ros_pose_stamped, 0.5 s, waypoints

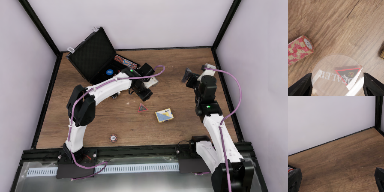R 330 -310 260, 97 -7 -25, -14 -95 -29, 89. L 310 -55 103, 17 -24 -96, -81 -59 0, 59. Camera -162 -44 923, 49 -1 -87, -4 -100 -1
right_pose: {position: {x: 0.3305, y: -0.3101, z: 0.2604}, orientation: {x: -0.778, y: 0.146, z: -0.607, w: 0.072}}
right_gripper: {position: 0.0888}
left_pose: {position: {x: 0.3102, y: -0.0553, z: 0.1029}, orientation: {x: 0.882, y: -0.447, z: 0.131, w: 0.067}}
left_gripper: {position: 0.0595}

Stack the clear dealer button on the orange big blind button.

right_pose: {position: {x: 0.3305, y: -0.3101, z: 0.2605}, orientation: {x: -0.778, y: 0.146, z: -0.607, w: 0.072}}
left_pose: {position: {x: 0.4601, y: 0.0659, z: 0.0984}, orientation: {x: 0.933, y: -0.326, z: 0.147, w: 0.052}}
left_gripper: {position: 0.0478}
